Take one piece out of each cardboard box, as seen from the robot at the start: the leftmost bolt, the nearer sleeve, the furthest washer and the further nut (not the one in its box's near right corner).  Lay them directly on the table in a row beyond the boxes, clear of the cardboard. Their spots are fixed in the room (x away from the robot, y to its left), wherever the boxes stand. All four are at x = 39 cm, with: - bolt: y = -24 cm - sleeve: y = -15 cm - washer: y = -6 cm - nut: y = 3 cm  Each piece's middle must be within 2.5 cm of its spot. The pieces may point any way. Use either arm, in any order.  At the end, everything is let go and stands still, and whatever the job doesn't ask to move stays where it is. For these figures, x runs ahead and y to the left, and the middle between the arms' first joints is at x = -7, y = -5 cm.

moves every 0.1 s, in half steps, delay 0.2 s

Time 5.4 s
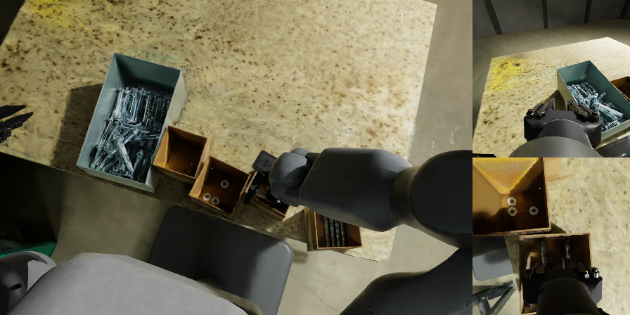C574 R526747297496599514549490587023e564590262 L387695329550561562577501436026e347657196

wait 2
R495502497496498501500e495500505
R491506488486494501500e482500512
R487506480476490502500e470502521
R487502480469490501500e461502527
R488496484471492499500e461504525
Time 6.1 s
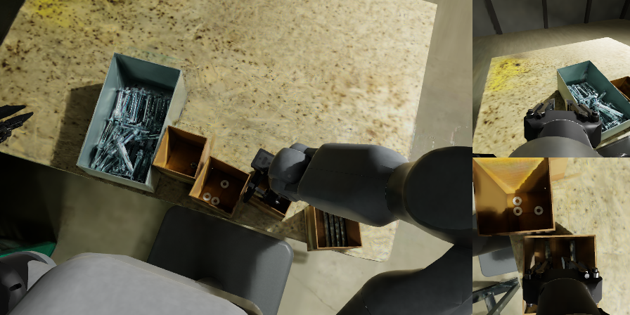C574 R524748295494600505547498588023e562590263 L387695329550561562577501436026e347657196

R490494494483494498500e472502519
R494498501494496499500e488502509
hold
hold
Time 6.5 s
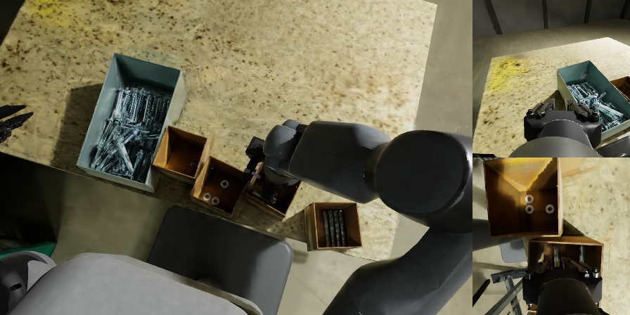C574 R522747291495599489542513590023e556590267 L387695329550561562577501436026e347657196

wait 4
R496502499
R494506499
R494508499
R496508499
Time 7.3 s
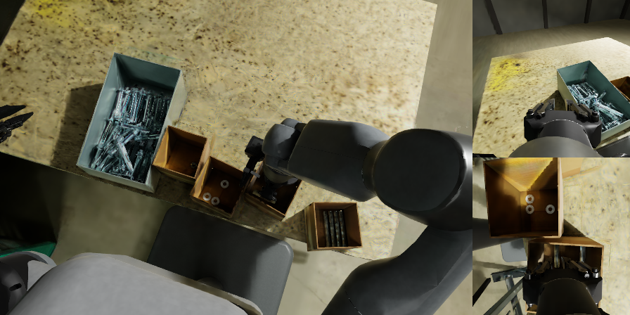C574 R522748291495599488542513590023e556591268 L387695329550561562577501436026e347657196

R496508499e511512504
R496510499e513514503
R496510501
R500506500
